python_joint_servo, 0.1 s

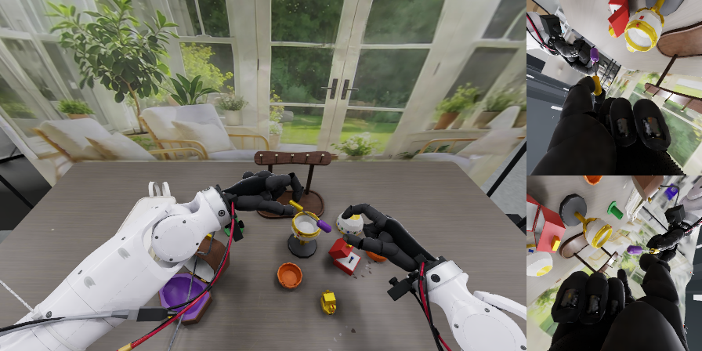R joints -70 -24 26 -97 12 -22 -35, 448 -183 199, 20 97 -10, -98 21 3, 42, tips -26 -125 208, -12 -171 203, -10 -118 108, 4 -115 107, 15 -113 96. L joints 64 -67 -48 -82 24 -23 -5, 473 -73 252, -32 -90 -28, 90 -38 20, 9, tips -6 147 194, 0 151 178, -8 128 111, 4 125 96, 20 119 86. Camera 167 -8 616, 73 1 -68, 2 -100 0
right.servo_j([-1.229, -0.421, 0.445, -1.685, 0.201, -0.381, -0.611])
right.gripper.move(0.042)
right.move_thumb(-0.026, -0.125, 0.208)
right.move_index(-0.012, -0.171, 0.203)
right.move_middle(-0.010, -0.118, 0.108)
right.move_ring(0.004, -0.115, 0.107)
right.move_little(0.015, -0.113, 0.096)
left.servo_j([1.118, -1.163, -0.842, -1.432, 0.416, -0.405, -0.084])
left.gripper.move(0.009)
left.move_thumb(-0.006, 0.147, 0.194)
left.move_index(0.000, 0.151, 0.178)
left.move_middle(-0.008, 0.128, 0.111)
left.move_ring(0.004, 0.125, 0.096)
left.move_little(0.020, 0.119, 0.086)

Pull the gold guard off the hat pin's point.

right.servo_j([-1.240, -0.434, 0.448, -1.717, 0.242, -0.349, -0.634])
right.gripper.move(0.041)
right.move_index(-0.013, -0.171, 0.203)
left.gripper.move(0.000)
